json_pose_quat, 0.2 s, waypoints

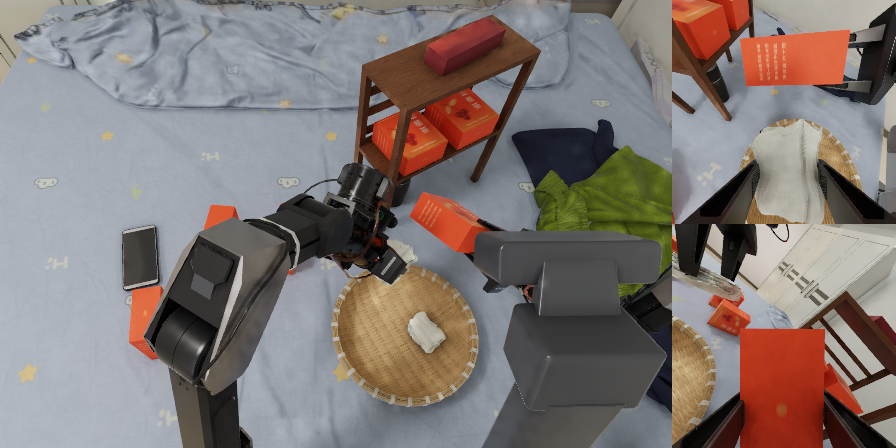R 368 -80 236, 81 51 -29, 53 -43 73, 49. L 330 72 233, 17 -54 -82, -79 -57 21, 44. Camera 0 194 876, 53 -4 -85, -4 -100 2
{"right": {"position": [0.368, -0.080, 0.236], "rotation": [0.090, 0.607, 0.525, 0.589], "gripper": 0.049}, "left": {"position": [0.330, 0.072, 0.233], "rotation": [0.219, 0.864, -0.406, 0.203], "gripper": 0.044}}

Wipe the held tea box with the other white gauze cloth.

{"right": {"position": [0.355, -0.061, 0.231], "rotation": [0.086, 0.608, 0.529, 0.586], "gripper": 0.005}, "left": {"position": [0.336, 0.078, 0.259], "rotation": [0.250, 0.851, -0.393, 0.242], "gripper": 0.000}}
